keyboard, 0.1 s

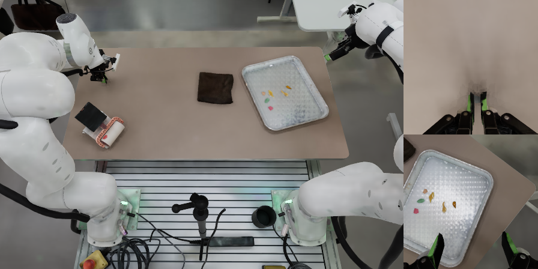R 494 738 680, -30 90 32, 74 0 67, 87. L -464 947 720, 2 100 1, -9 1 -100, 12. Camera 971, -1 91 42, 100 1 0

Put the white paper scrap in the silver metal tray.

L> d13 r4 s3 q1 x12
